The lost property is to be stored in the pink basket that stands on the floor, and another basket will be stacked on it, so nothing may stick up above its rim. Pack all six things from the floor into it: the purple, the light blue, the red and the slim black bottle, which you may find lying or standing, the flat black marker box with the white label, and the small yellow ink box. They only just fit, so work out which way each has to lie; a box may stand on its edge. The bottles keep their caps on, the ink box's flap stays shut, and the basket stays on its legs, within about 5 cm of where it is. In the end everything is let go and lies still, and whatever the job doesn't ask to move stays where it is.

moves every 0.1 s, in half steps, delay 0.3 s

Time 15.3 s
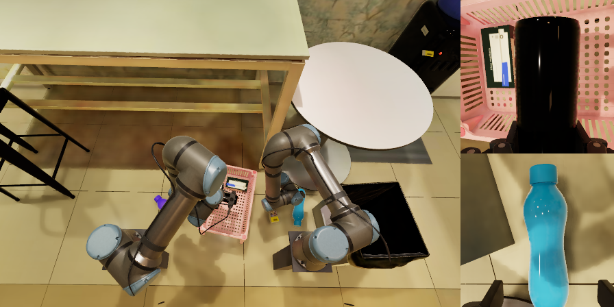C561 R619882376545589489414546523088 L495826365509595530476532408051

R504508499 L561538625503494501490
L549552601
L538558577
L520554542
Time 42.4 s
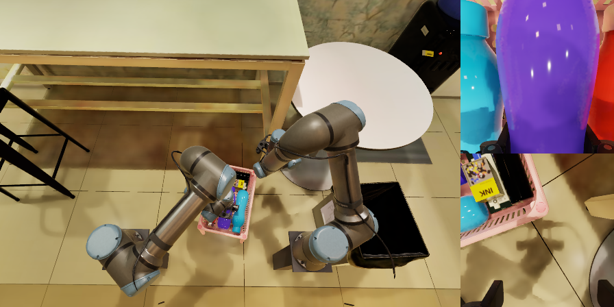C561 R565813404500600500553500585088 L503865353500600500402500521064

L500514500500500500514
L500508500500500500508
L498502501500500500508
L500500500500500500505
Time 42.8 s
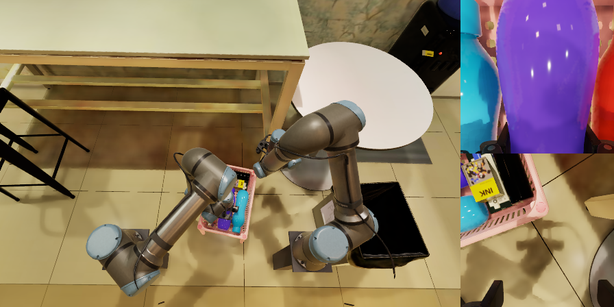C561 R565813404500600500553500585088 L503869353500600500402500521064

hold
hold
hold
L500486500
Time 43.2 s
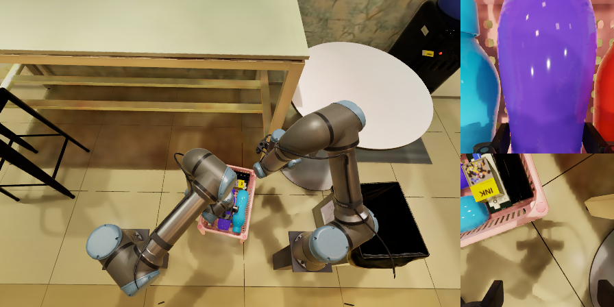C561 R565813404500600500553500585088 L503870353500600500402500521071

L500474500
L500448500
L501432502
L498410501
L496400500
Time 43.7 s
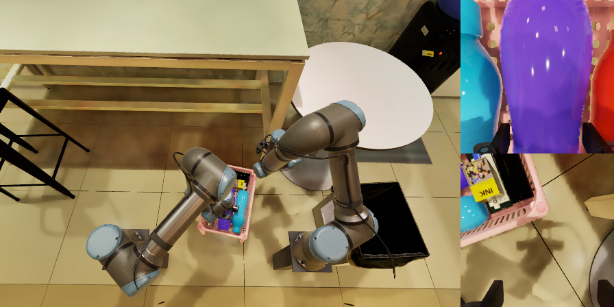C561 R565813404500600500553500585088 L502867352500600500402500521071

L484374491500500500516
L475358486500500500516
L458350473500500500516
L447356467
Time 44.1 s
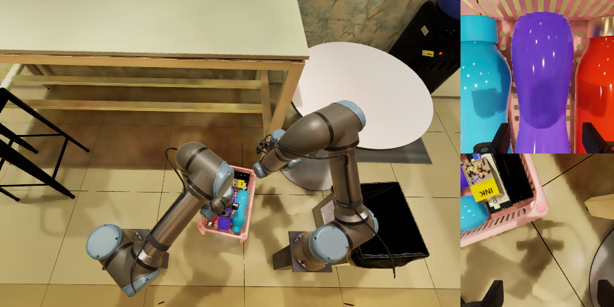C561 R565813404500600500553500585088 L502850352500600500402500521071

L439380463
L441400465
L456438474
L469458482
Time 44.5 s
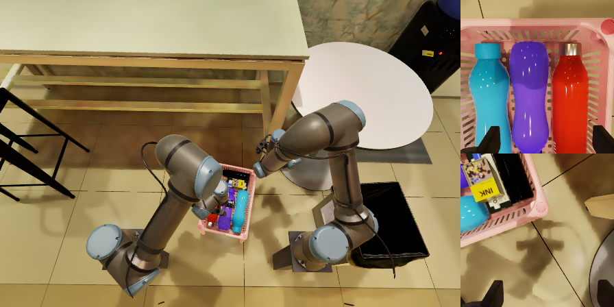C561 R565813404500600500553500585088 L494824347500600500402500521087

L485484493
L492492497
hold
hold
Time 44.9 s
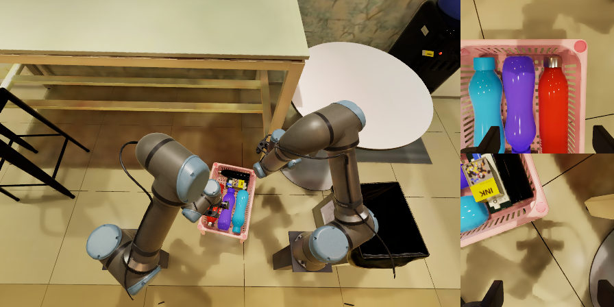C561 R565813404500600500553500585088 L486813342500600500402500521087

hold
hold
hold
hold
